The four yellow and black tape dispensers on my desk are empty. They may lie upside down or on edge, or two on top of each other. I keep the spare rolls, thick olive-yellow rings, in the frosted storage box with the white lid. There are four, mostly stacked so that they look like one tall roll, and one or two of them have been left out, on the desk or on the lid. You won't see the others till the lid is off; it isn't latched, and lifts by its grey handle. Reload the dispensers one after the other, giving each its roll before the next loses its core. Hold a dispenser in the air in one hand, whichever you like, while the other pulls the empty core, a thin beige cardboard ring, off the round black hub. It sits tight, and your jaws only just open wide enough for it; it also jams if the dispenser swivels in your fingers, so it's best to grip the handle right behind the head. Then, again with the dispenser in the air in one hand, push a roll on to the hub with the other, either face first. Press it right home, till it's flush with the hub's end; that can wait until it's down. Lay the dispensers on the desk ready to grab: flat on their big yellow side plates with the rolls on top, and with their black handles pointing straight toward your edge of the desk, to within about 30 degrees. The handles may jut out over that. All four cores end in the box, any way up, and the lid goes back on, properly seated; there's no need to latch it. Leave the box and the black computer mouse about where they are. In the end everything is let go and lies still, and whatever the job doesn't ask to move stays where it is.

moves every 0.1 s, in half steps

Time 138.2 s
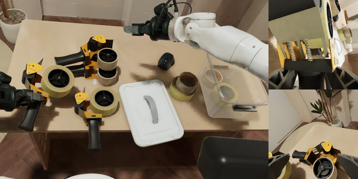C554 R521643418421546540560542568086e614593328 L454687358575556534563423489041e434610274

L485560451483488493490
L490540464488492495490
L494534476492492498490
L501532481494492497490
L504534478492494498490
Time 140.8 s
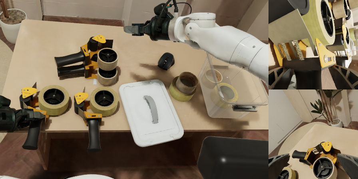C554 R521643418421546540560542568086e614593328 L453703349575557535560420502053e435615274

L458468472
L437456468
L435452471
L449468482
L464480492500500504500
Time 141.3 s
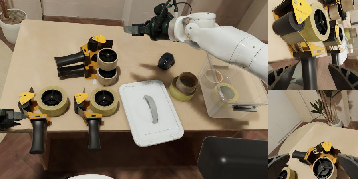C554 R521643418421546540560542568086e614593328 L441694343575557535560420502053e433611272

L474482507499510512500
L474480519500518516500
L483470545504524520500
L493466556505526527500
L504460563510526527500
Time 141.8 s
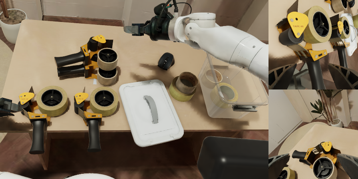C554 R521643418421546540560542568086e614593328 L436689349568570520573432489053e435611278

L513462563511528528500
L519468562512528527500
L523468560514528526500
L526472557515526528500
L528472557517526527500
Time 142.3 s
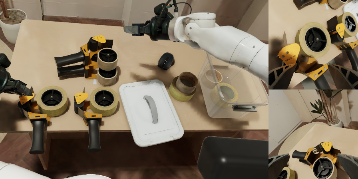C554 R521643418421546540560542568086e614593328 L441682363553584514582454465053e436607284

L532474556519526526500
L532476556519524528500
L533476553521524527500
L535476554521524527500
L535478554523524526500
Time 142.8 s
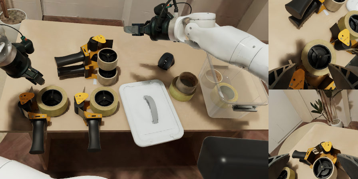C554 R521643418421546540560542568086e614593328 L448677376534592520580483443053e437605286

L539478552523524526500
L538480550525522525500
L542480553527522524500
L541484551527522524500
L542484550527522524500
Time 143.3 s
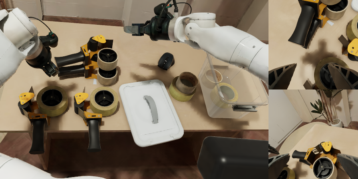C554 R521643418421546540560542568086e614593328 L457673389517592535568515428053e438604288

L543486547526522523500
L543488547527520522500
L545492546530520523500
L544496540526518520500
L533500523516512512500
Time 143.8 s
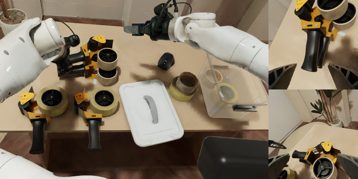C554 R521643418421546540560542568086e614593328 L467670400508584554551543426053e439605290

L526504518512510510500
L524506519515510510500
L526508515515510510500
L520508512512508510500
L515506508507506505500
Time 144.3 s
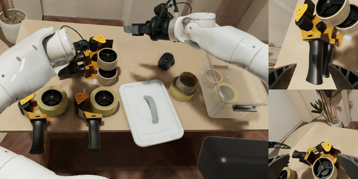C554 R521643418421546540560542568086e614593328 L471671404505578563542555428053e440607291

L514508504506506503500
L511508503507506505500
L512512501507506505500
L510512502507504505500
L509514500507504505500
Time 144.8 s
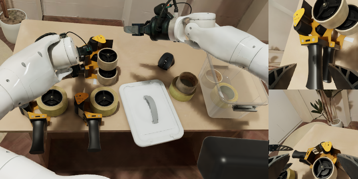C554 R521643418421546540560542568086e614593328 L474673405505574567536561430053e440608291

L506508499
L504504498
hold
hold
L500518518
L502536533
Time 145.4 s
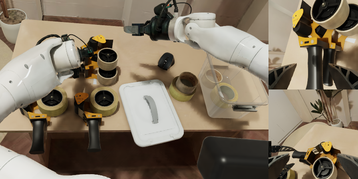C554 R521643418421546540560542568086e614593328 L475676407505573568535563430053e441609293

L503552544499498503500
L501550545
L502546538501498502500
L497526520
L500522516
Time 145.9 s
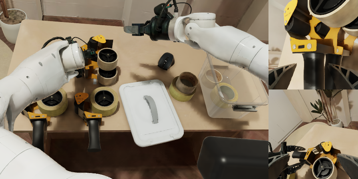C554 R521643418421546540560542568086e614593328 L475686416503573569535563431053e447614301

L504518520
L506522520
L502518517
L502512512
L503508510
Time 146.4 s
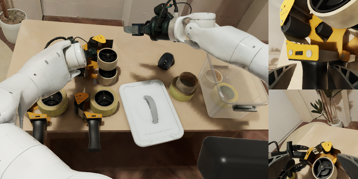C554 R521643418421546540560542568086e614593328 L476690420503573569535563431053e451616305

L507508510
L508510511
L508510511
L506508508
L505504504
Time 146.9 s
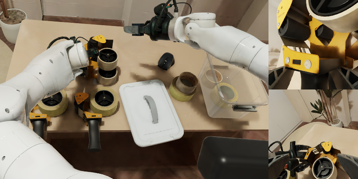C554 R521643418421546540560542568086e614593328 L478691422503573569535563431053e453617307

hold
hold
hold
L502504499500500500460
L503504496500500500460
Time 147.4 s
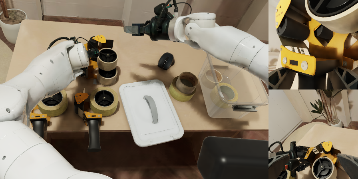C554 R521643418421546540560542568086e614593328 L478692422503573569535563431045e453617307

L503502496500500500460
L502502499500500500460
L502502499500500500460
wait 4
R509492500504496498500 L502474499
R515482499505494497500 L502448499
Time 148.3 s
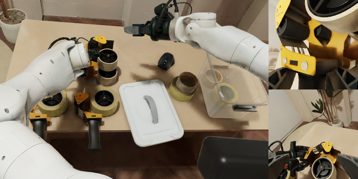C554 R522642418421547539559541570086e615592328 L479690421503574568535563430045e453616307

R536484483511492494500 L512426498502508508490
R549490465514488492500 L520418496505516518490
R541496467509488495500 L524438494505516513490
R536500461511488494500 L527448490505514513490
R543508452514486492500 L528450485502514517490
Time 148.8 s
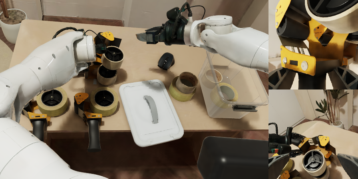C554 R532641410420547537553530579086e626587324 L484678418502574568519566427045e450609305

R551510446514486492500 L541446483504516516490
R529506464509490495500 L524458494506510511490e495492496
R525508462509490495500 L522464490504510512490e495494496
R533514451512486493500 L530460484503514514490
R545520444513486491500 L547450482504518516490
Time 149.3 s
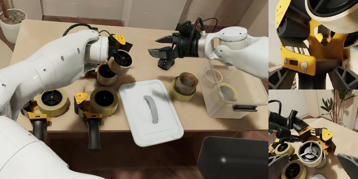C554 R542644399419548533546518587086e637584318 L493669413501573568501568427045e449605305

R526512464508490494500 L527464490504510512490
R520514460509490495500 L527466490504510512490
R522522448512486493500 L536462483504514516490
R529532439512486493500 L551452482505518518490
R515528451511488494500 L549452481504518516490
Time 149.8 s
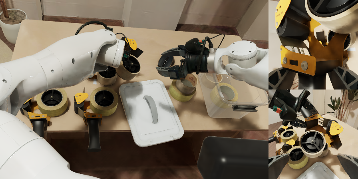C554 R549650387418550529537506593086e645583313 L502662407500573569483568428045e449600306

R505524463509492495500 L542456485506516515490
R499518473507494496500 L535462488505512513490
R500516479505494497500 L528470489503510510490
R500508487 L517474498504508507490
R499502494 L513476500503506505490
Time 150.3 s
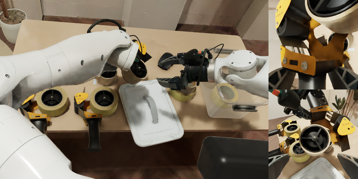C554 R549654381418551527532501595086e647584311 L509657404500572569470566431045e451596307

L512478498503504505490
L515478499505506504490
L511480499505504504490
L511480499503504505490
L512480501503504505490
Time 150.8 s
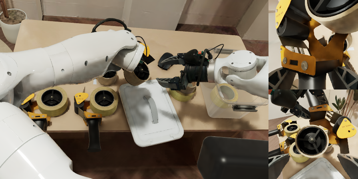C554 R549654381418550527532501595086e647584311 L512655402500572569465565432045e452594308

L512480501505504504490e501500502
L506484503e500504500
L505488504
L498488505
L498488505
L498488505
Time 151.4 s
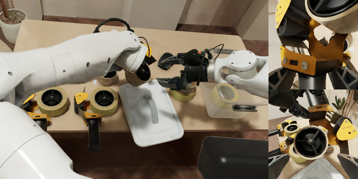C554 R549654381418550527532501595086e647584311 L513654401500572570463565433045e452594308

L499488507
L500492504
L499494503
L499496503
hold
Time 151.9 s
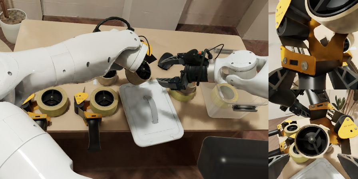C554 R549654381418550527532501595086e647584312 L513653402500571570463565434045e452594308

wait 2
R482514505502502499500
R463528511504502498500
R453542509
R461544512502502499500
R472540511
